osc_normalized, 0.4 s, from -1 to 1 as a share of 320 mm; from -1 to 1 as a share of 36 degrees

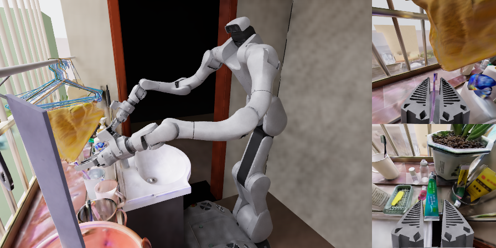R 700 -398 117, 66 5 -75, 7 -100 -1, 65. L 791 126 188, 81 -40 -43, -45 -89 -1, 33. Base. Camera 633 923 620, -32 -88 -34, -94 34 0

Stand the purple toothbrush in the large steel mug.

[0.000, 0.000, 0.000, 0.000, 0.000, 0.000, -0.11, 0.042, -0.013, 0.010, 0.007, -0.014, 0.003, 0.44, 0.000, 0.000, 0.000]
